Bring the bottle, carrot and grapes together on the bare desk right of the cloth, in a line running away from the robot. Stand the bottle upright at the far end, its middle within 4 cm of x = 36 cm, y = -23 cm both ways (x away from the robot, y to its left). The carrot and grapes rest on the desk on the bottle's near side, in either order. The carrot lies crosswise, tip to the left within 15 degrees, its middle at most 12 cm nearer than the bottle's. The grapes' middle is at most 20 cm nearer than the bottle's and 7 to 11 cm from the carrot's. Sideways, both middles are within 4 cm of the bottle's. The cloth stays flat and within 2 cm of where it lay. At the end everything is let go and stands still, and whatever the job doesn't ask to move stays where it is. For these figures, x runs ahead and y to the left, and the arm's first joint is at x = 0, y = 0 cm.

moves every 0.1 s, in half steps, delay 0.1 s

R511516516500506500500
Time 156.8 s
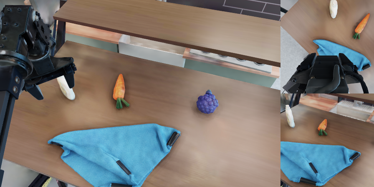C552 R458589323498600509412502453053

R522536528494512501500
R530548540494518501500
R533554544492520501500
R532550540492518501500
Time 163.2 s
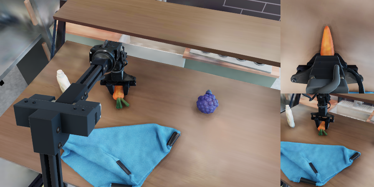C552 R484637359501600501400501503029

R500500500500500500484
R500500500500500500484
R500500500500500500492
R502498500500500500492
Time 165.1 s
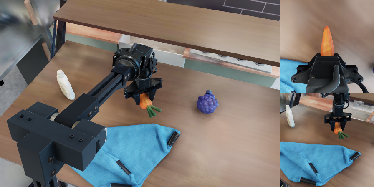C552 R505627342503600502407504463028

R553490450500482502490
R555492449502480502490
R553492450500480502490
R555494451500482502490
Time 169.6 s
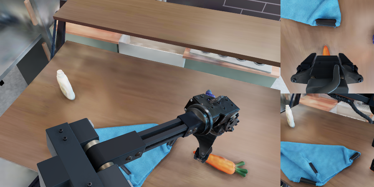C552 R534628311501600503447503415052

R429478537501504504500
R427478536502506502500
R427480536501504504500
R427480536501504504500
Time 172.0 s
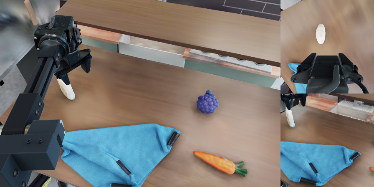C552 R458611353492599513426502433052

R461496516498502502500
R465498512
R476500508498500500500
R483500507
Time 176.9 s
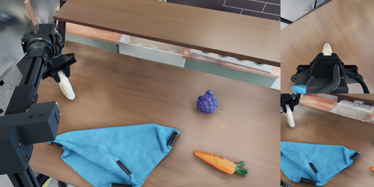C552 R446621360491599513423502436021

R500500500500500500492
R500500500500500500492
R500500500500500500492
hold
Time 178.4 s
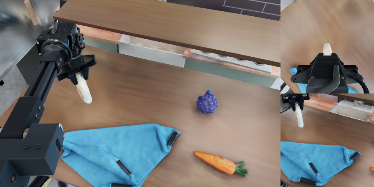C552 R465613350494599514415503447021

R544488477502510502490
R557488473500514502490
R566488469500516502490
R548490478500512500490
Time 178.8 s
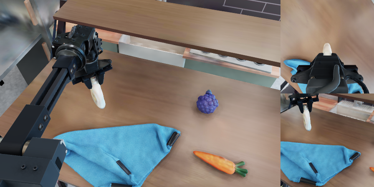C552 R475612345495599515411503454021

R544490479500512500490
R555492475500512502490
R568492469500514502490
R548494478500512502490
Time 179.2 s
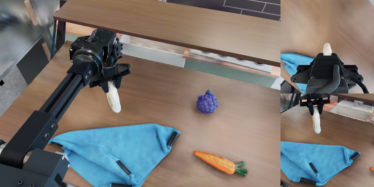C552 R486611341497599516408503461021

R544494481500512502490
R557494477500512502490
R569494473500516502490
R548494482500512502490
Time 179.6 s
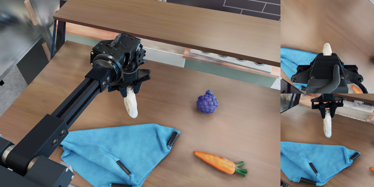C552 R497611336498599516405504468021

R547496484500510502490
R558498481500512502490
R570498479498516502490
R551496484500512502490
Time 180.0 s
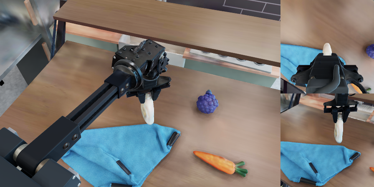C552 R508611333499599515403503475021

R547498488500510502490
R559498486500512502490
R571500486500516502490
R551500486500512502490
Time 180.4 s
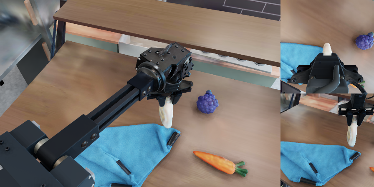C552 R519611330500599515401503483021

R548502490500510502490
R561502490500512502490
R573502490500514500490
R549502488500512502490
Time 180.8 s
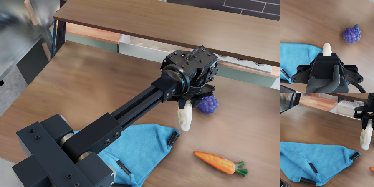C552 R530612328502599516400503491021

R548506490500510502490
R561506490500512502490
R573510490500514502490
R553510489498510502490
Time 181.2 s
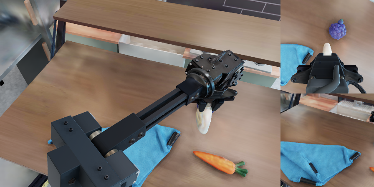C552 R543613327503599515400503499021

R546514492498510502490
R545512496498510502490
R545512496500510502490
R532512493500508502490
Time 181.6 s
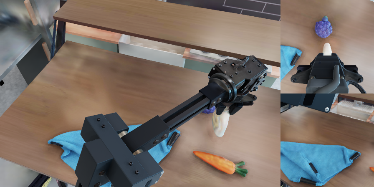C552 R550616327503599515400503502021

R524512492498506502490
R519512495498506502490
R515514496
R513512496
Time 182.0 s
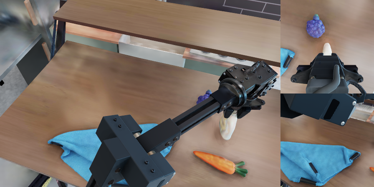C552 R554619326503599515400502505021

R511506496500504500490
R507508497
R502510498
R501512496
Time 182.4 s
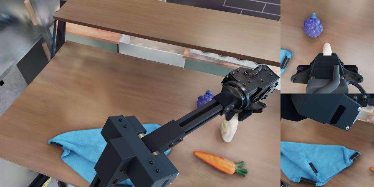C552 R555620326503599515400502506021

R505508497
R502506498
hold
hold
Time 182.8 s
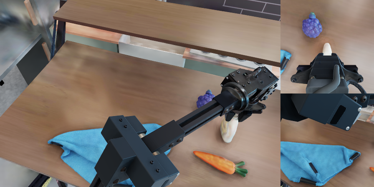C552 R555621326503599515400502506021

hold
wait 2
R500500498500502500534
R500500500500502500534
R500500500500500500524
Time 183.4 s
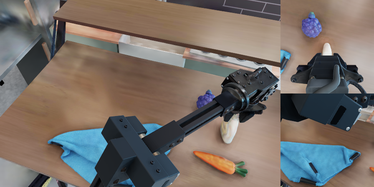C552 R555621326503599515400502507048

R500498500500500500505
hold
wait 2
R500474500
R500448500
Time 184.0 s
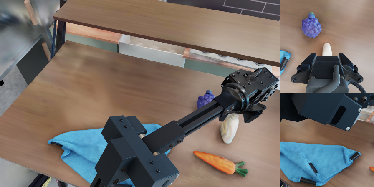C552 R555621326503599515400502507052

R491448527508504499500
R485456552515506496500
R484472548513502498500
R476496559512500500500
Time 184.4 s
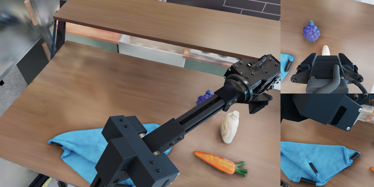C552 R555612330506598520401504513052

R472516568514502502500
R472526570514504502500
R480518547508500501500
R484518536506500501500
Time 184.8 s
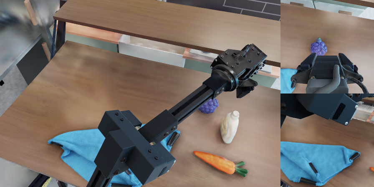C552 R550614342506596528401502515052

R486522536508502501500
R484520536508502501500
R485522530506500501500
R483516526
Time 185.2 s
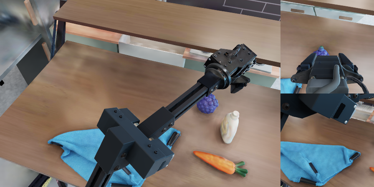C552 R550617347508594533402503517052

R486514520504500503500
R491514517
R492516513504502503500
R492516513
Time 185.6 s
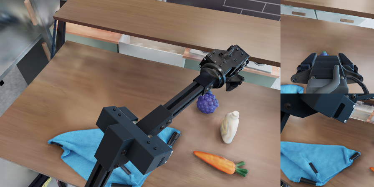C552 R549620350509593535402502518052

R489516514504500501500
R489512514
R490508510
R493502507
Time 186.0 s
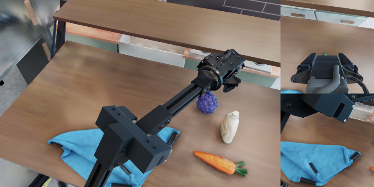C552 R548622351509593536402502519052

R495500507
R495502505
R495502505
R493500505
R495500505
R497500504
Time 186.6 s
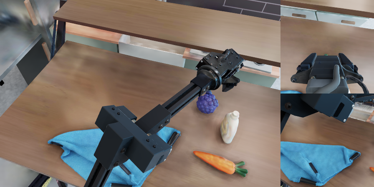C552 R548622352508593536402502518052

hold
hold
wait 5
R501512504500500498481
R505522509500500498481
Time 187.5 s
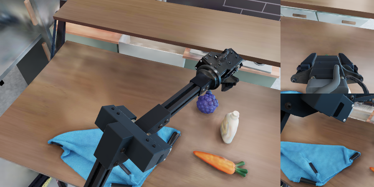C552 R548622352509593537402502519045

R503524509500498498489
R501522508
R501518508
R499516508
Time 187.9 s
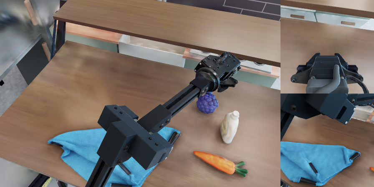C552 R549627354509592537402502519035

R501512508
R501512508
R501514506
R499512504
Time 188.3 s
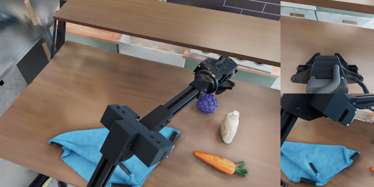C552 R548631355508593536402502518035

R500504502
hold
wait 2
R500500502500498500495
R500500502500500500495
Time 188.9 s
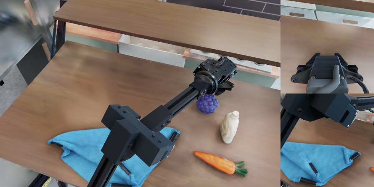C552 R548631355508593536402502519033

R500500500500500500490
R500498502500498498490
R500498502500500500490
R500498500502500500490
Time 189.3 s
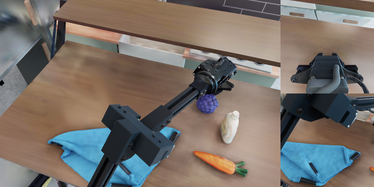C552 R548631355508593536402501518020

R500500500500500500491
R500502498500500500492
R500500498500500500495
R500500498500500500495
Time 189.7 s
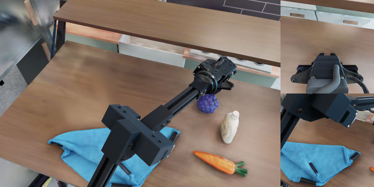C552 R548631355508593536402501518016

R500498500500500500505
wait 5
R495478493
R492456485
R482454462
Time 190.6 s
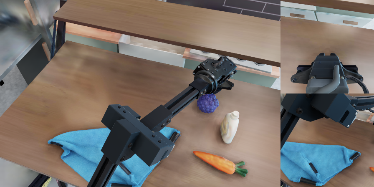C552 R548628355509592537402502518016

R471458446
R470466440
R478470435
R481474432
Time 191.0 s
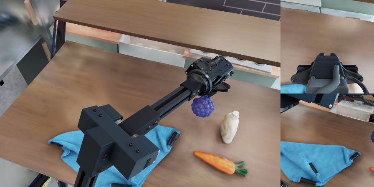C552 R541623344507593536401501516016

R479482430
R484484426
R488486427
R491488423
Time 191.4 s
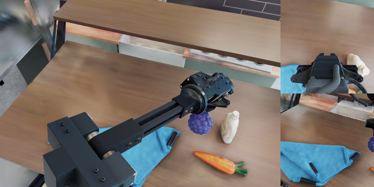C552 R537621330507593536401501516016

R497492424
R501496423
R503498425
R507504424
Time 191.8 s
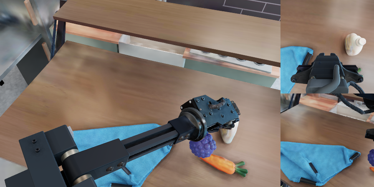C552 R536621316507593536401501516016

R511508425
R513510425500506500500
R513516433500506500500
R513516445
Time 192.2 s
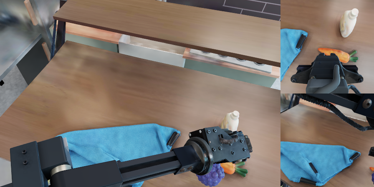C552 R538623302508593536401502517016

R511516457
R509510473
R507516483
R506518487
